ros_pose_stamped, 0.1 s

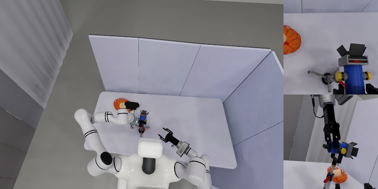R 275 -105 197, 59 79 -14, 79 -54 28, 51. L 320 54 251, 25 -30 -92, -22 -94 25, 51. Camera -119 42 1399, 50 1 -86, 6 -100 2
right_pose: {position: {x: 0.2755, y: -0.1054, z: 0.1969}, orientation: {x: -0.620, y: -0.432, z: -0.621, w: 0.208}}
right_gripper: {position: 0.0512}
left_pose: {position: {x: 0.3199, y: 0.0537, z: 0.2506}, orientation: {x: 0.976, y: -0.092, z: 0.141, w: 0.141}}
left_gripper: {position: 0.0507}

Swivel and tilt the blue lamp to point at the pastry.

right_pose: {position: {x: 0.2755, y: -0.1053, z: 0.1969}, orientation: {x: -0.620, y: -0.433, z: -0.621, w: 0.208}}
right_gripper: {position: 0.0511}
left_pose: {position: {x: 0.3209, y: 0.0520, z: 0.2463}, orientation: {x: 0.975, y: -0.087, z: 0.142, w: 0.144}}
left_gripper: {position: 0.0491}
